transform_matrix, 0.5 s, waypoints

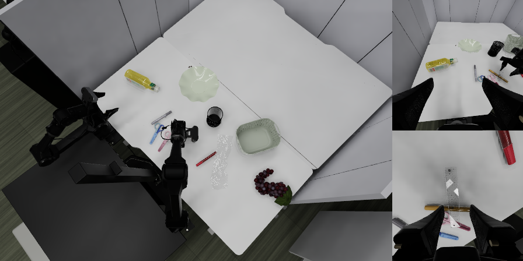R 257 -10 57, -2 -3 -100, -65 -76 4, 52. L 100 308 250, 85 -2 -53, 0 -100 3, 100. Camera 77 -315 1392, 20 21 -96, 75 -66 1
right matrix: 0.759 -0.651 -0.021 0.257 -0.651 -0.758 -0.028 -0.010 0.003 0.035 -0.999 0.057; gripper: 0.052
left matrix: 0.534 -0.003 0.846 0.100 0.028 -0.999 -0.021 0.308 0.845 0.035 -0.533 0.250; gripper: 0.100

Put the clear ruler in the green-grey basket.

right matrix: 0.775 -0.631 -0.013 0.264 -0.632 -0.775 -0.026 -0.005 0.006 0.029 -1.000 0.043; gripper: 0.051
